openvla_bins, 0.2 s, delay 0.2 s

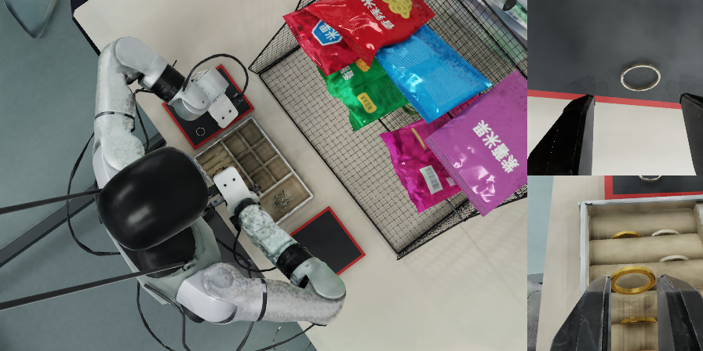R -89 1 1201, -47 -59 66, 83 -54 11, 18. L -148 -178 1246, -29 -7 96, -69 71 -15, 35. Camera 1220, 0 -19 -98

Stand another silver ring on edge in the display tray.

128 128 130 127 128 128 39 127 129 131 128 128 128 114
